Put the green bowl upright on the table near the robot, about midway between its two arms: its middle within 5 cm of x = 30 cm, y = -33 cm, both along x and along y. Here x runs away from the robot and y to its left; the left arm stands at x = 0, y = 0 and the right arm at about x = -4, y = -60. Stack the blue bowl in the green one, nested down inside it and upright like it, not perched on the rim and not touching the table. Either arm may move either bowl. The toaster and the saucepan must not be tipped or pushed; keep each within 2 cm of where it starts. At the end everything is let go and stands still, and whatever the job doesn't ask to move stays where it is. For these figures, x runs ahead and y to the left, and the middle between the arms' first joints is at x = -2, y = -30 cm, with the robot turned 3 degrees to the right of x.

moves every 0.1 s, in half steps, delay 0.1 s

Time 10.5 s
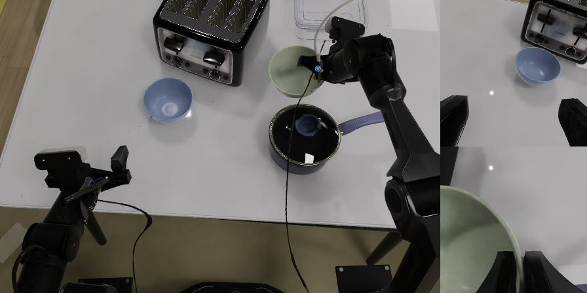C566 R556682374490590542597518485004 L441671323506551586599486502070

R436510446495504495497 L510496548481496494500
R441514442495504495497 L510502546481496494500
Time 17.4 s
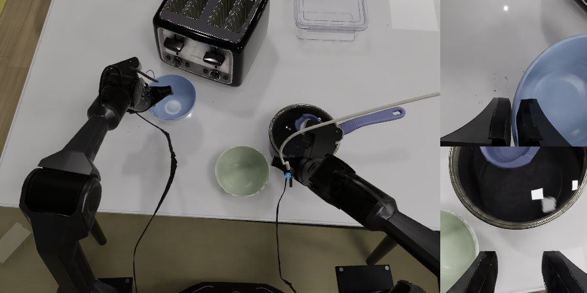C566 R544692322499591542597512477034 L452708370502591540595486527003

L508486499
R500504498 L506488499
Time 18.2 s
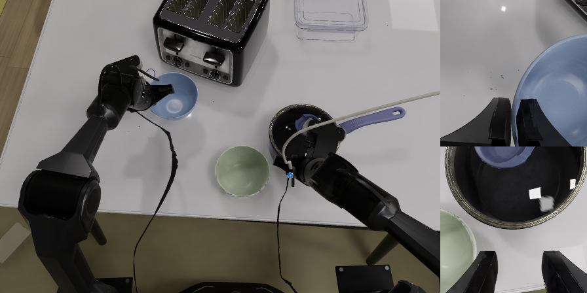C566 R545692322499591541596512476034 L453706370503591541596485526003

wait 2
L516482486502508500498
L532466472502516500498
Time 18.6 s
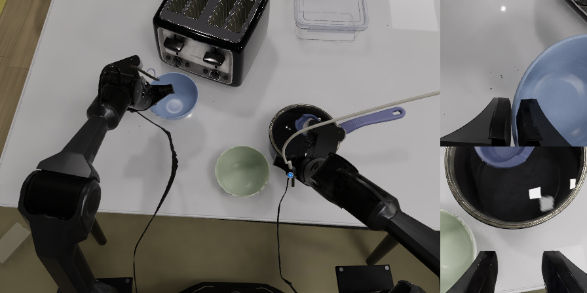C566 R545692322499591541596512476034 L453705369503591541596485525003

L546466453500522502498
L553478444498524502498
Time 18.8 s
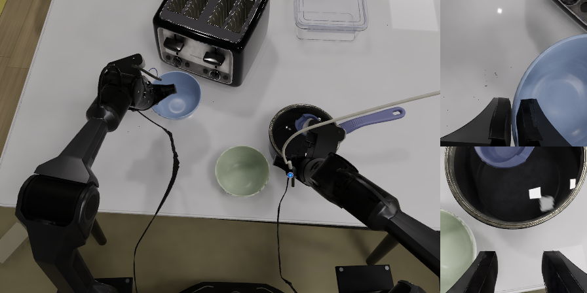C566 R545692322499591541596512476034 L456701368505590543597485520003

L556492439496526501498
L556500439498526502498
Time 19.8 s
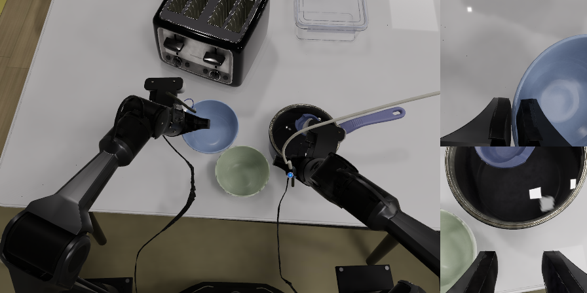C566 R545692322499591541596512476034 L478693348519590540598485488003

L521514475496508501498
L517516478496506501498
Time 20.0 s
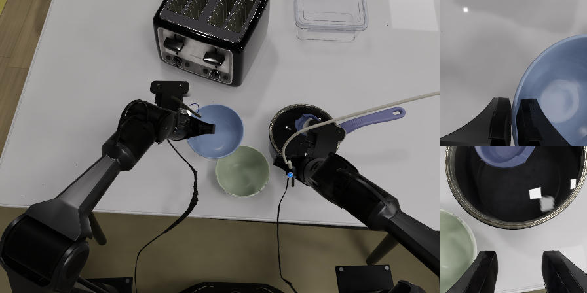C566 R545692322499591541596512476034 L481693345520590539598485484003

L515520480496504503498
L515522480496504503498
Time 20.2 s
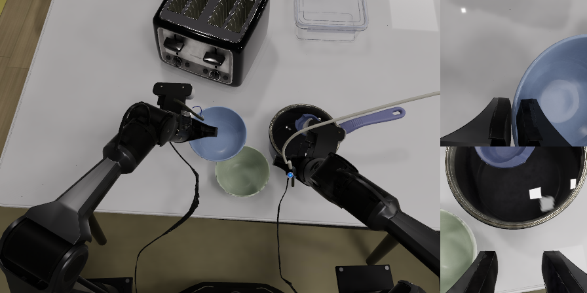C566 R545692322499591541596512476034 L483692344521590539597485482003

L512522481496504503498
L510520485
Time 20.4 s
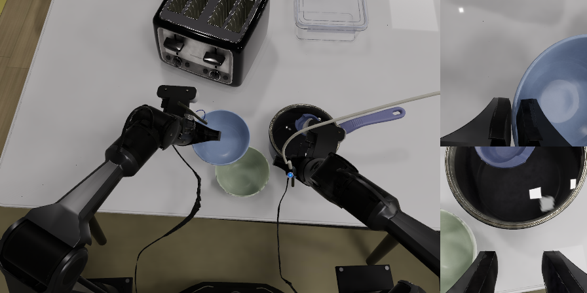C566 R545692322499591541596512476034 L485693342522590538597485480003

L510520487
L510520487496500501498
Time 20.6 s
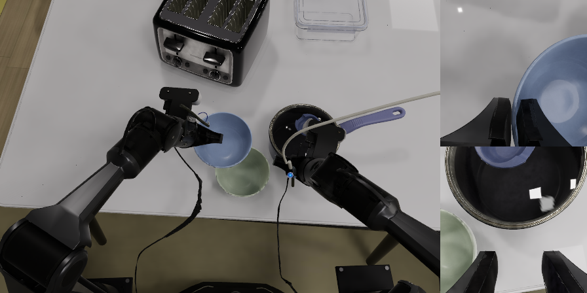C566 R545692322499591541596512476034 L486693341522590538597485479003

L507520489
L503520492
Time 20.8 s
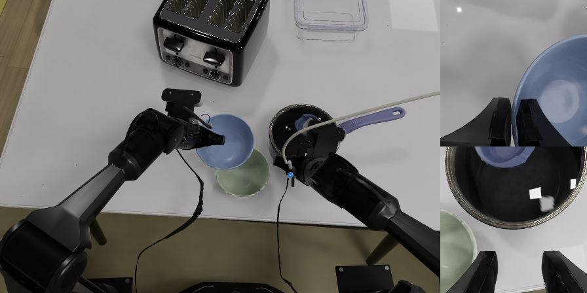C566 R545692322499591541596512476034 L487693340522590538596485478003

L499520496
L496520498
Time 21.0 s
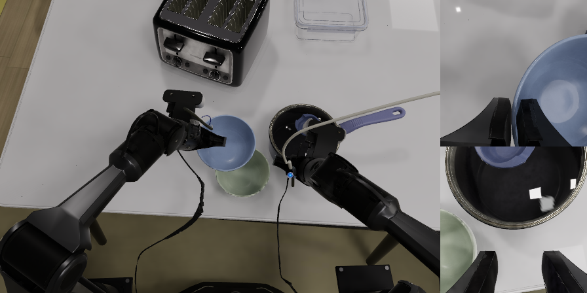C566 R545692322499591541596512476034 L487693339523590538596485478003

L496520499
L498520500
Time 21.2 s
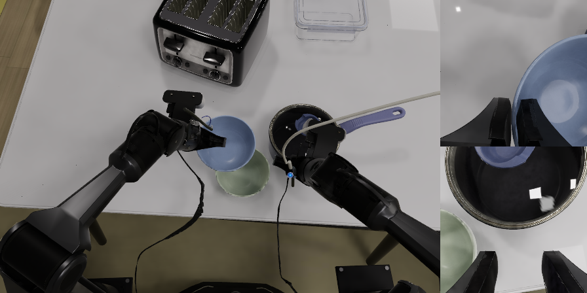C566 R545692322499591541596512476034 L487693339523590537596485478003

L498520500
L498518502
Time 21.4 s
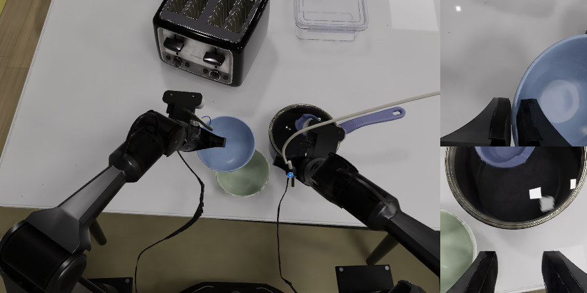C566 R545692322499591541596512476034 L487693339523590537596485479003

L500514502
L499510504
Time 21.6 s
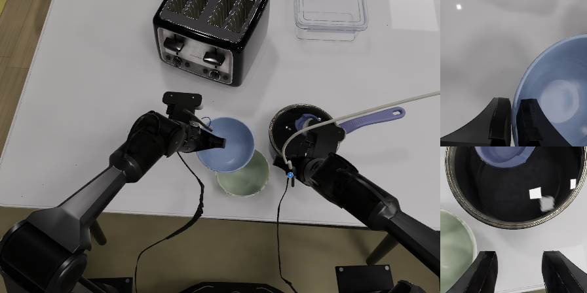C566 R545692322499591541596512476034 L487694339522590537597485479003

L500506502
hold
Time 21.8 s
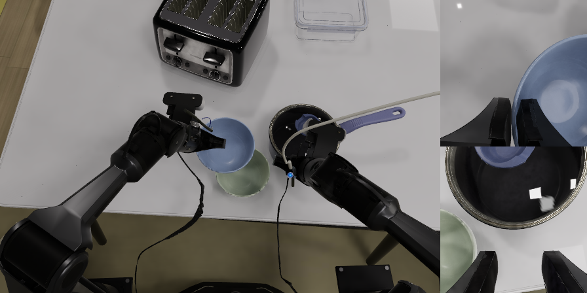C566 R545692322499591541596512476034 L487695339522591536597485479003

hold
hold
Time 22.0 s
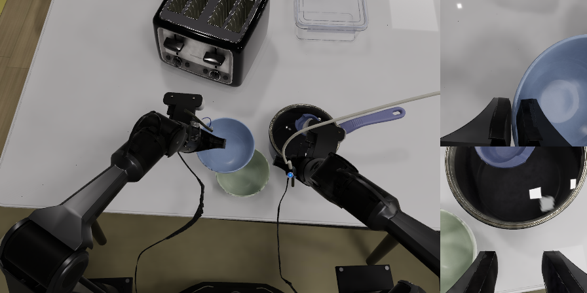C566 R545692322499591541596512476034 L487695339522591536597485479003

L522506487500502500498
L544514471
L555530465500504500498
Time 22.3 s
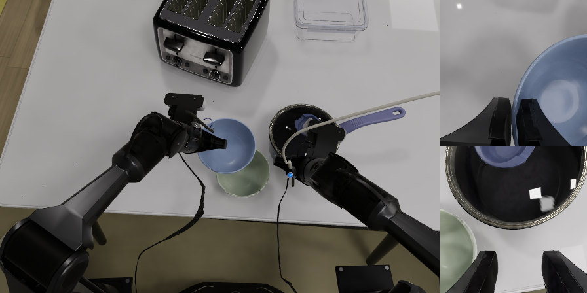C566 R545692322499591541596512476034 L488695338522591536597485479003

L548542468
L531534480500504500498
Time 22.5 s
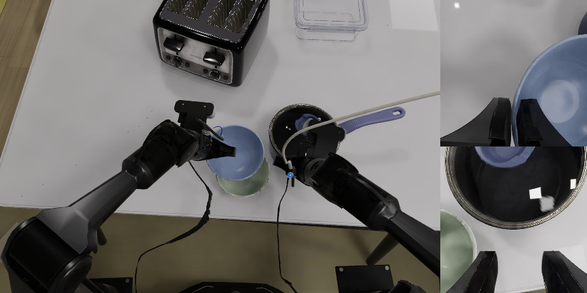C566 R545692322499591541596512476034 L493698335522591536596485478003

L518534488
L511532495
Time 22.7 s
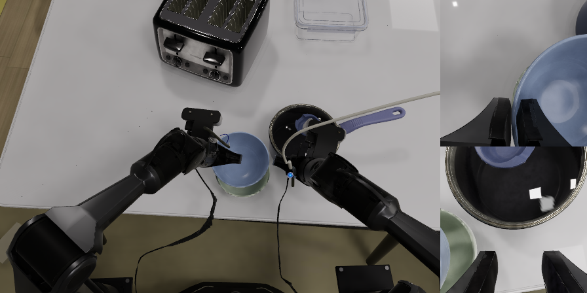C566 R545692322499591541596512476034 L496701333522591536596485477003

L506532497
L504530497
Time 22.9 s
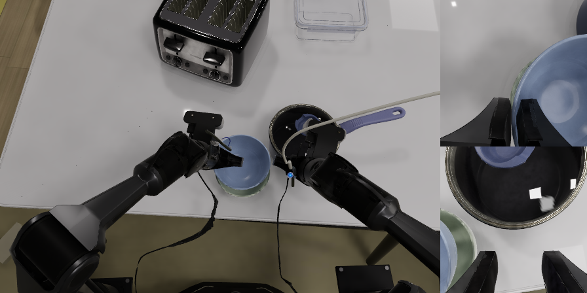C566 R545692322499591541596512476034 L496704332522591536596485477003

L504522499
L504514499
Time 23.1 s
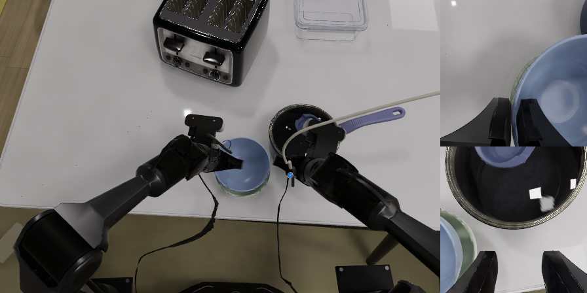C566 R545692322499591541596512476034 L497707332522591536596485477003

L502512498
L500514498
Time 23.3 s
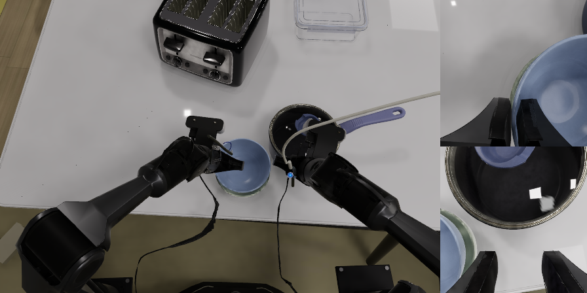C566 R545692322499591541596512476034 L497708332522591536596485477003

L500516500
L500518500
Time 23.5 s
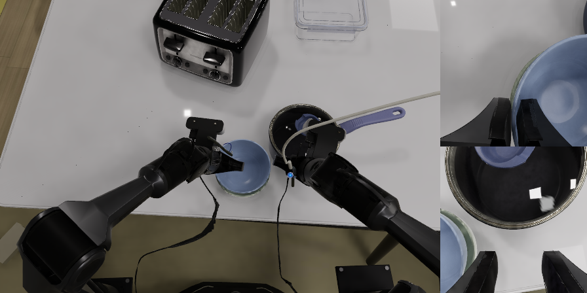C566 R545692322499591541596512476034 L497709332523591536596485477003

L500510500
L500504500
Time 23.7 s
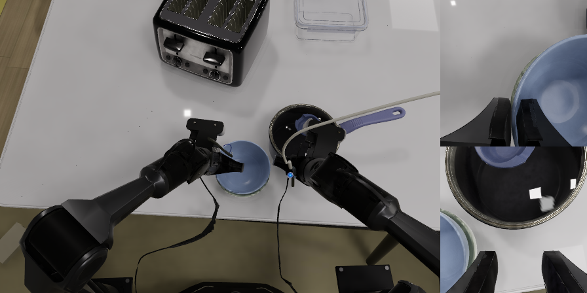C566 R545692322499591541596512476034 L497711332522591536596485477003

hold
hold
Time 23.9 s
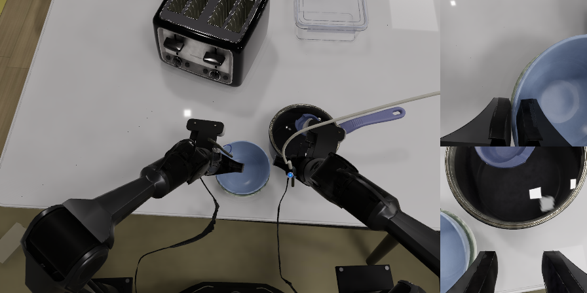C566 R545692322499591541596512476034 L497711332523591536596485477003

L498500498500502500532
L498500498500502500532
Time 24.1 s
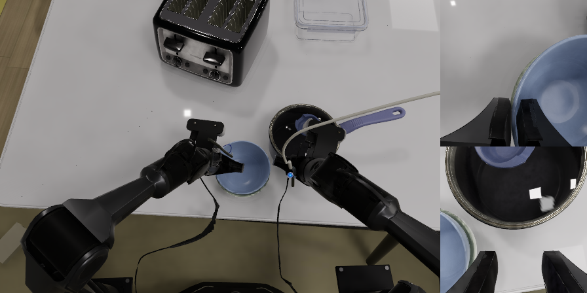C566 R545692322499591541596512476034 L497711332523591536596485477008

L498500498500502502523
hold
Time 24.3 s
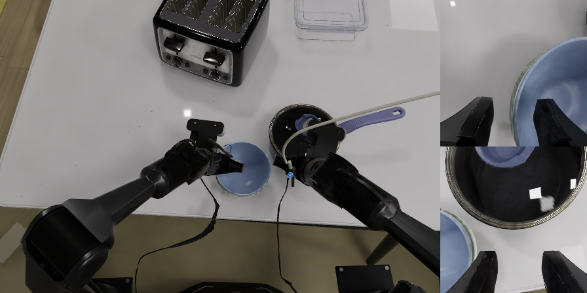C566 R545692322499591541596512476034 L497711332523590536596485477032

hold
hold
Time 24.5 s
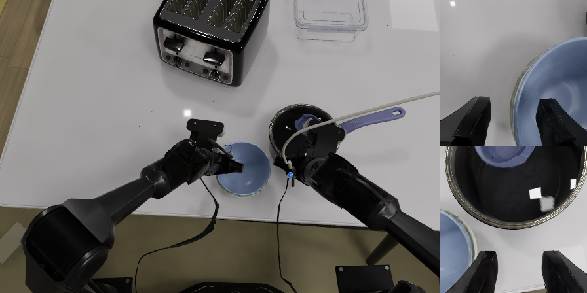C566 R545692322499591541596512476034 L497711332523590536596485477035

hold
L493476489
L487452478
L481430471
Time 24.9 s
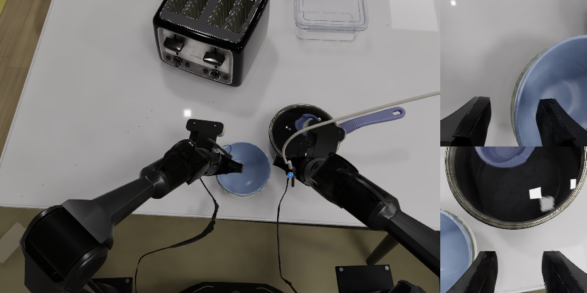C566 R545692322499591541596512476034 L496710331522591536596486477035

L480420469
L480418467
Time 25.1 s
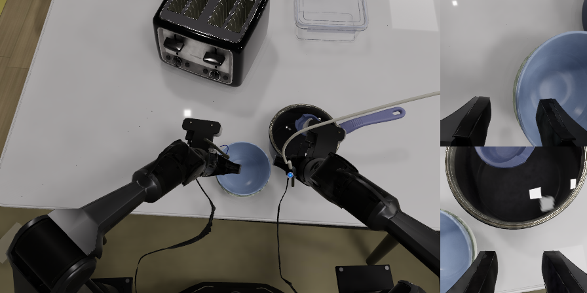C566 R545692322499591541596512476034 L495704329522591536596486476035

L482418465
L482420465
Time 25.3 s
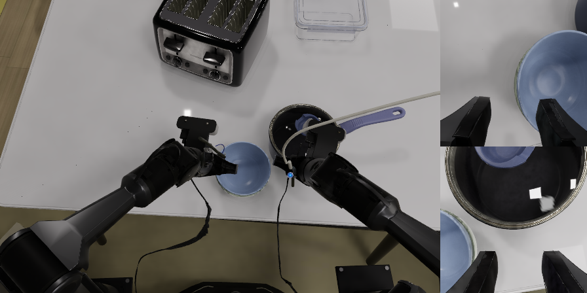C566 R545692322499591541596512476034 L493697327522591536596486476035

L482420467
L489448478
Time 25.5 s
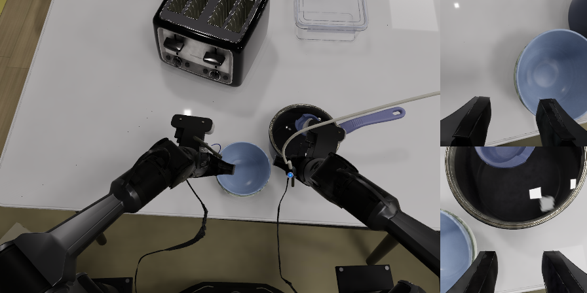C566 R545692322499591541596512476034 L491691324522590537596486476035

L496474487
L502494496
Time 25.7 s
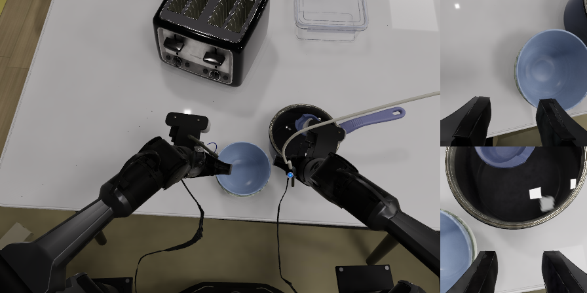C566 R545692322499591541596512476034 L490686322522590537596486476035

L504500499
L504500499
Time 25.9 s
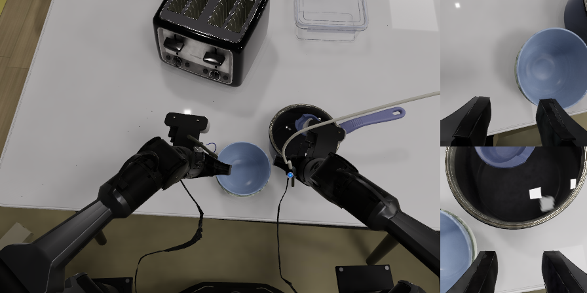C566 R545692322499591541596512476034 L490686322522591536596486476035

L504500501
L504500501
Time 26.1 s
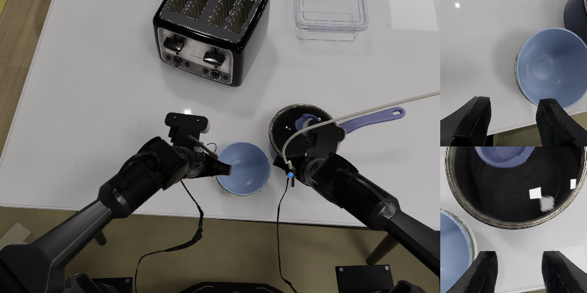C566 R545692322499591541596512476034 L490686322522591536596486476035

hold
hold
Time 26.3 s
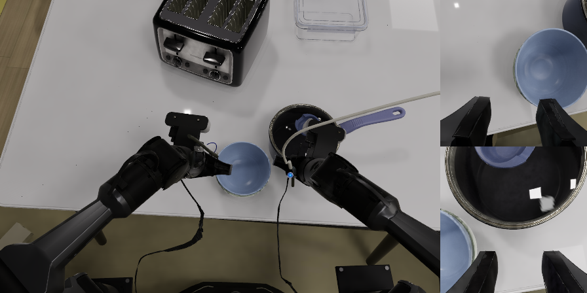C566 R545692322499591541596512476034 L490685322523590536596486476035

L500504500
hold
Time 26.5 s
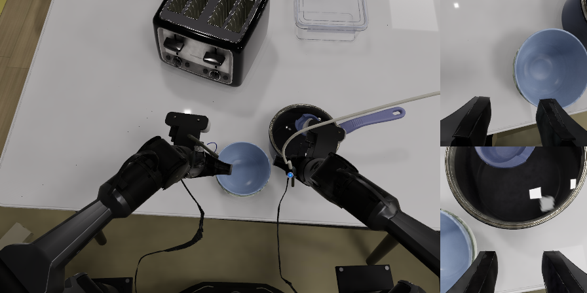C566 R545692322499591541596512476034 L490685322523590536596486476035

hold
hold
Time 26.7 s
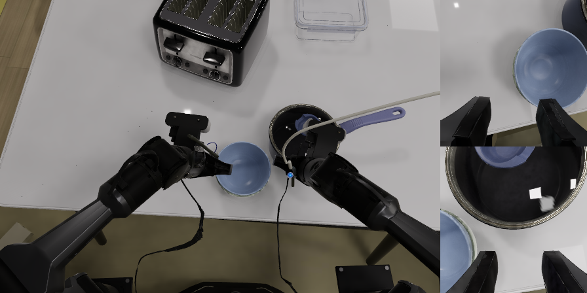C566 R545692322499591541596512476034 L490685322523590536596486476035

hold
hold
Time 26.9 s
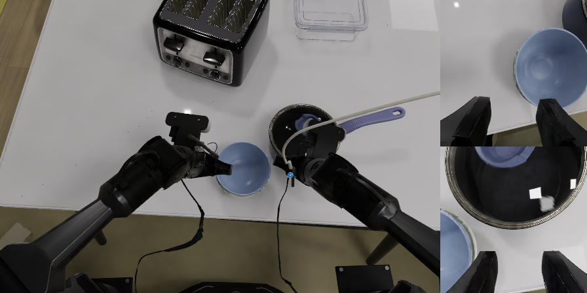C566 R545692322499591541596512476034 L490685322522591536596486476035

hold
hold
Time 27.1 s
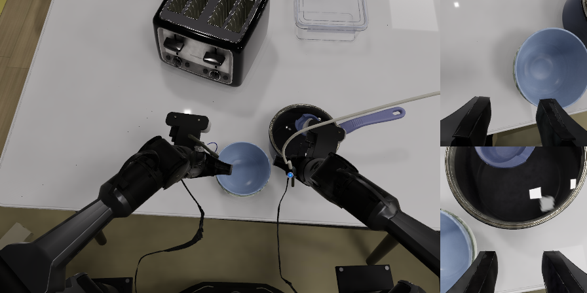C566 R545692322499591541596512476034 L490685322522591536596486476035

hold
hold
